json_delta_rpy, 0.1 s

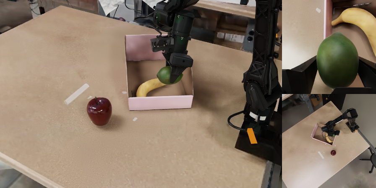R 276 -39 103, 1 34 -94, 56 -78 -27, 57. Camera 9 638 607, 38 -68 -63, -87 -49 2

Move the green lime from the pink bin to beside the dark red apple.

{"arm": {"position": {"x": -0.7, "y": -1.2, "z": -1.2}, "rotation": {"roll": 0.0, "pitch": 0.3, "yaw": -0.1}, "grip": 0.55}}
